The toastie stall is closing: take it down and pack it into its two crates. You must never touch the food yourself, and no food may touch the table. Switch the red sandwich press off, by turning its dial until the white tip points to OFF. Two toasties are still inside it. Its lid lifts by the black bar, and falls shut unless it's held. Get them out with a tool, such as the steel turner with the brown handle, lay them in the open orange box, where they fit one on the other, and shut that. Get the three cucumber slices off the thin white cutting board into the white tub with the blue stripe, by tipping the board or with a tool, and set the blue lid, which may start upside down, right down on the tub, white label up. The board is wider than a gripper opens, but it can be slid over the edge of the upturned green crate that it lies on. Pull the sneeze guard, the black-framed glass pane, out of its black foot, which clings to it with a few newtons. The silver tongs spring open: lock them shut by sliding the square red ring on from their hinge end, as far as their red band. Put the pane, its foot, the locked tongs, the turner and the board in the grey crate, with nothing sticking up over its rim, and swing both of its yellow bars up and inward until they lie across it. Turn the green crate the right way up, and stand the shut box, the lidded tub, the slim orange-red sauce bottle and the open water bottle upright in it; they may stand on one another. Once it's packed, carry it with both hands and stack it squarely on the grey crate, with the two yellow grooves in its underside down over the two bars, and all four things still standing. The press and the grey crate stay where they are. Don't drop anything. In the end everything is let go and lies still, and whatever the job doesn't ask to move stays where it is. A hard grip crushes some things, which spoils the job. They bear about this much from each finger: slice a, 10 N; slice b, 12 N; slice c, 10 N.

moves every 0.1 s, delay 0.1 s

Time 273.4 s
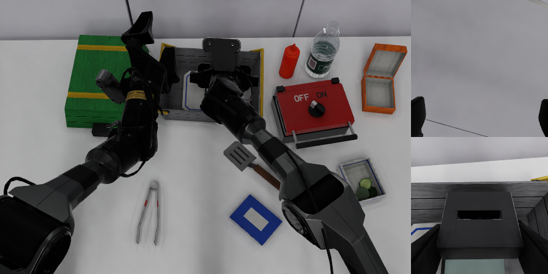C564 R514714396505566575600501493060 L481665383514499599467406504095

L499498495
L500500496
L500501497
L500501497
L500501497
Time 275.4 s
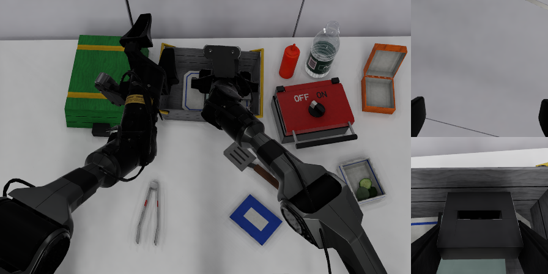C564 R515720396505566575600500493060 L481664381514497599467406501095

R498507500
R498507500
R498507500
R498506500
R499505500
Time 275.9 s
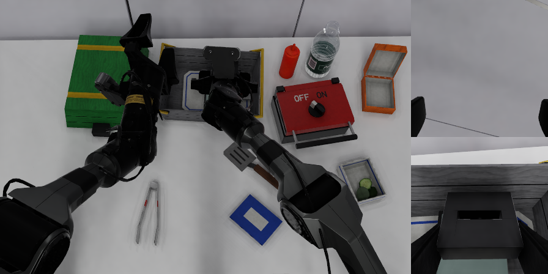C564 R515721396505566575600501493060 L481664381514497599467406501095

R499503500
hold
hold
R500498501
R500498501
R500498501
R499498500
R499498500
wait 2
R500498501501500500515
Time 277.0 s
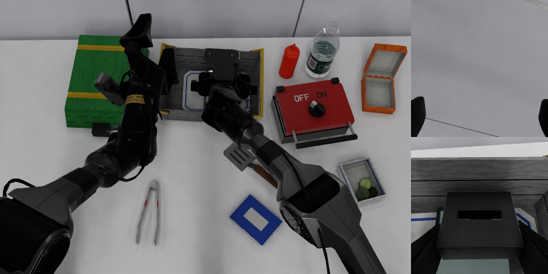C564 R515722396505567574600500493060 L481664381514497599467405501095

R500499501500500500515
R500499500500500500509
hold
R501503499
R501503499
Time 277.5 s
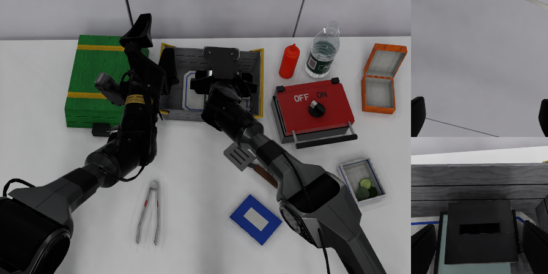C564 R514721396504566575600501493073 L481664381514497599467406501095

R501503499
R501502499
R501489494
R501477488
R501466484
R501460483
R511461476499495498500
R522463469497489496500
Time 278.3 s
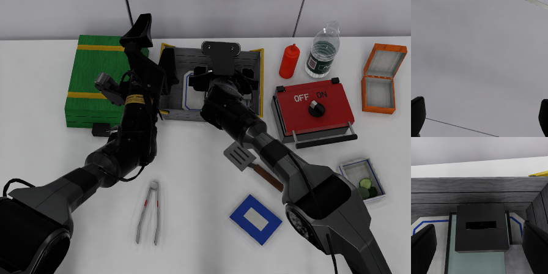C564 R514709390503566575600501495074 L481664381514497599467405501095

R526473466497487496500
R527479468499487497500
R527485470499488498500
R528489470501487498500
R529490471502487498500
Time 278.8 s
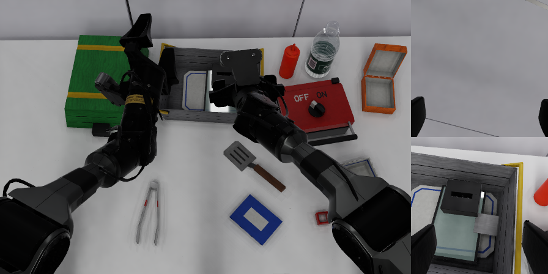C564 R524700375493569572599497513074 L481664381514497599467405501095

R529490472503487498500
R529492472504486498500
R530495471505485498500
R528497472505485499500
R522501468504485500500
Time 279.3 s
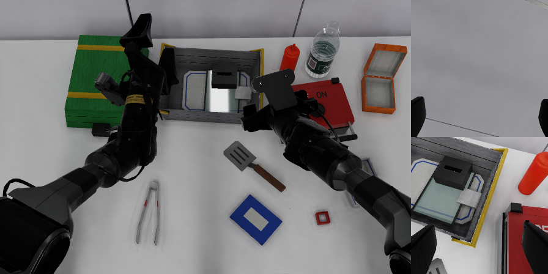C564 R537697363480566572595493532074 L481664381514497599467405501095

R517505465502485501500
R514507462500485502500
R509512461498486503500
R505515461497487503500
R502517461496487504500
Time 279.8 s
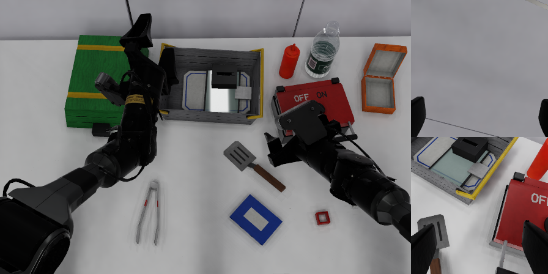C564 R542700347464566566586495551074 L481664381514497599467405501095

R500520462497487505500
R498520465498487505500
R497518470499489504500
R497514477500492505500
R500513484502494504500
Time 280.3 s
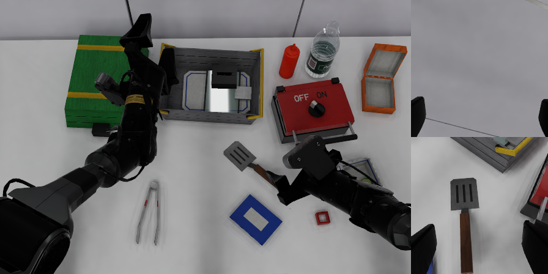C564 R541708333450566556576502565074 L481664381514497599467405501095

R502512489504496504500
R503512492504498503500
R503512494503499503500
R503511496503500503500
R503510496502500502500
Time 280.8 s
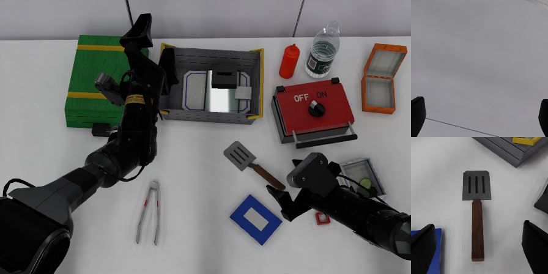C564 R541712330445561557572501569074 L481664381514497599467405501095

R503510496502499502500
R504510496502499502500
R503508496
R502506497
R502504499
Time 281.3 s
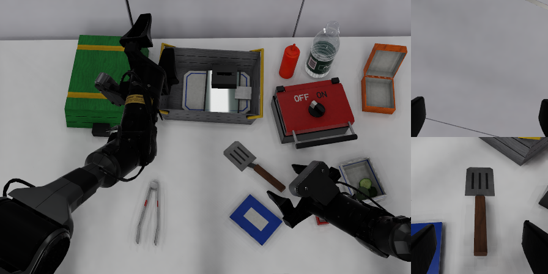C564 R542714328443558558571500571074 L481664381514497599467405501095

R502504499
R502504499
R502503499
R502502499
R502502500
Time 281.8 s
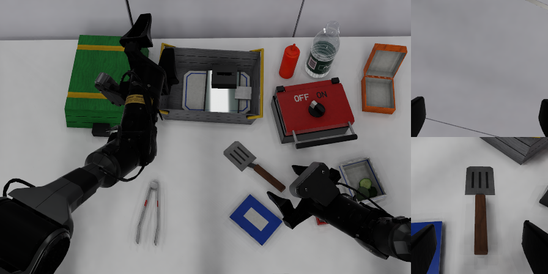C564 R542715328443558558571500570074 L481664381514497599467405501095

hold
hold
hold
hold
R495508505500500500491 L500500500500500500491
R492515509501500500491 L500500500500500500491
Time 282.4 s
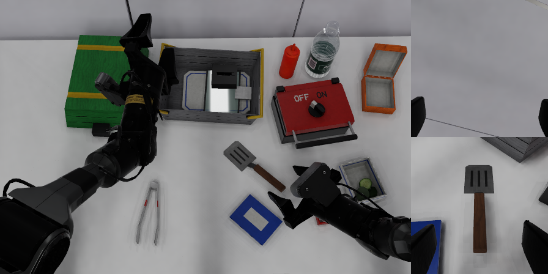C564 R542716328443559558572501570069 L481664381514497599467405501091

R491514510501500500482 L500500500500500500482
R490510512502500500482 L500500500500500500482
R490508511502500501484 L500500500500500500482
R490507510502499501492 L500500500500500500482
R491505509 L500500500500500500482
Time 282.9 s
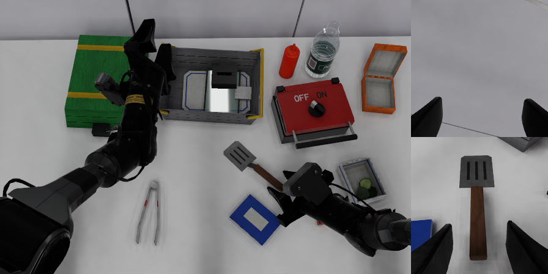C564 R540723331444559558573502568043 L481664381514497599467405501059

R491504508 L500500500500500500482
R492504508 L500500500500500500482
R492503507 L500500500500500500489
R492503507
R493502507
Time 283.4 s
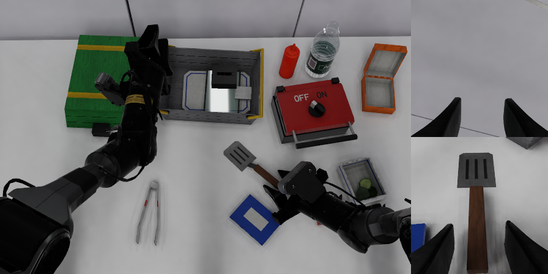C564 R539726333444559558573502569043 L481664381514497599467405501034

R494500506
R495498504
R495497503
R495497503
R495497503
R495497503
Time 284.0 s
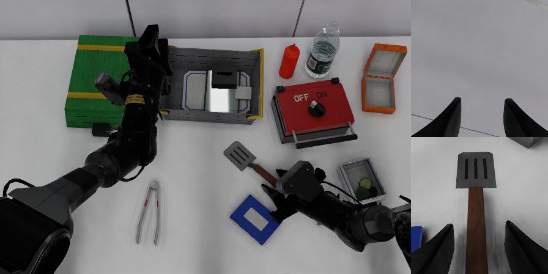C564 R538727334443559558573502569043 L481664381514497599467405501034

R496497502
R498499501
hold
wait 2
R500500500500500500492
R500500500500500500492
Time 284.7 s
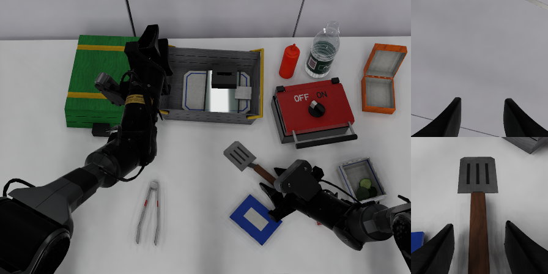C564 R537727334443558558572501569039 L481664381514497599467405501034

R500500500500500500485
R500500500500500500485
R500500500500500500485
R500500500500500500486
R500500500500500500489
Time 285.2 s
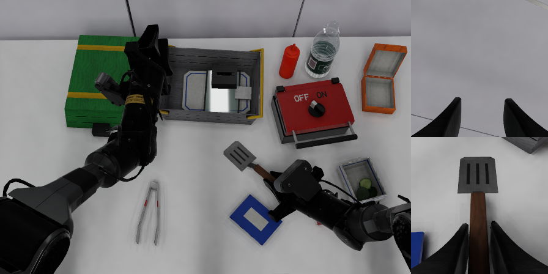C564 R537726334443558558572501569014 L481664381514497599467405501034

R500500500500500500491
R500500500500500500495
R500500500500500500495
R500500500500500500495
hold
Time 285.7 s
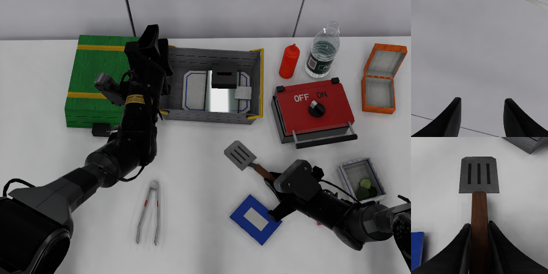C564 R537726334443558558572501569014 L481664381514497599467405501034

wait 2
R506487495
R511474489
R512473487
R519466487497504500490 L492485485497501500500
R524459488496507500490 L483470471493501501500
R532460489496511499490 L494483464492504504500
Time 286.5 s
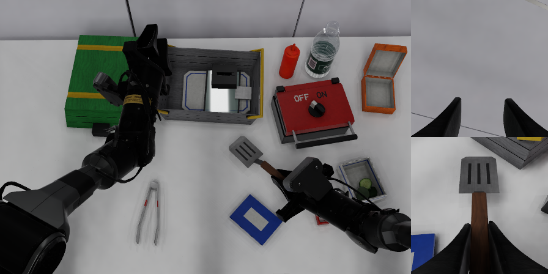C564 R541713332443556560573501568014 L480658377516498599467406503034

R536467490496513498490 L509506466492506506500
R536476490496513498490 L519525470492507507500
R538484489496514498490 L528535473492508508500
R539489487496515498490 L531535476494508508500
R540492486496516498490 L531534478496507508500
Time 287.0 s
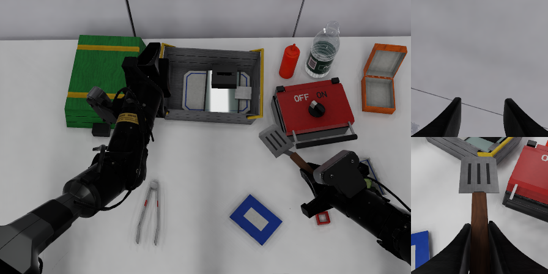C564 R554700328454558568584502555014 L485662365524507597476404513034

R530496489497512498490 L521526485497505505500
R529498490498512499490 L521528485497505506500
R531498489499514499490 L523531484497505506500
R536498487499516499490 L529535481497506507500
R528499490499513499490 L522528485497505506500
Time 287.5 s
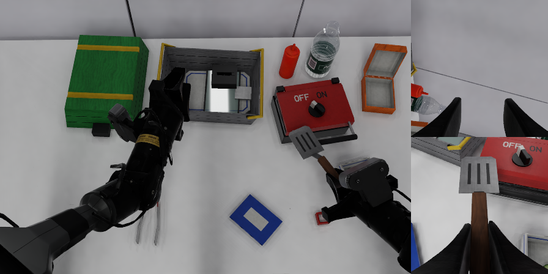C564 R565697324466559573592503540014 L495671358532510594484403516034

R527505489499513499490 L521529485497505506500
R529510487499514500490 L523531483497505507500
R533513485500516500490 L528535480497506508500
R526510489500513500490 L520529485497505506500
R526514489500512498490 L520529485498505506500
